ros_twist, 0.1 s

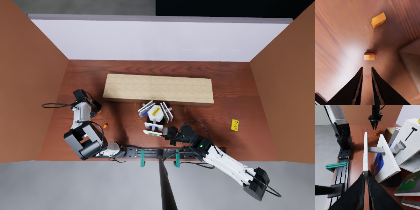R 107 -1 142, 15 89 -43, 99 -16 1, 7. L 269 449 73, 15 20 -97, 81 -58 1, 16. Camera 23 32 896, 34 -1 -94, 1 -100 1

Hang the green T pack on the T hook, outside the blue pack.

right_twist: {linear: {x: 0.022, y: 0.001, z: -0.002}, angular: {x: 0.03, y: -0.03, z: -0.01}}
right_gripper: {position: 0.000}
left_twist: {linear: {x: 0.000, y: 0.000, z: 0.000}, angular: {x: 0.00, y: 0.00, z: 0.00}}
left_gripper: {position: 0.016}
